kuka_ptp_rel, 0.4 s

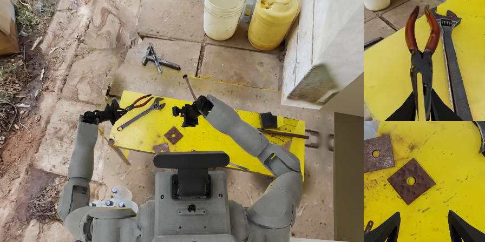R joints -34 -32 54 97 8 -42 69, 513 18 123, -5 49 -87, 100 5 -3, 55. L joints 8 38 -9 -76 10 8 59, 603 341 53, 44 -70 -56, -84 -54 1, 16. Camera -1 21 1383, 38 0 -93, -1 -100 -1

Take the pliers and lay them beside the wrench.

R: PTP_REL {A1 11.04, A2 -6.11, A3 -4.58, A4 10.26, A5 6.09, A6 -10.76, A7 -1.31}
R: GRIP(43.6)
L: PTP_REL {A1 1.04, A2 -0.81, A3 -0.24, A4 5.82, A5 -0.31, A6 -3.92, A7 -0.80}
L: GRIP(0.0)
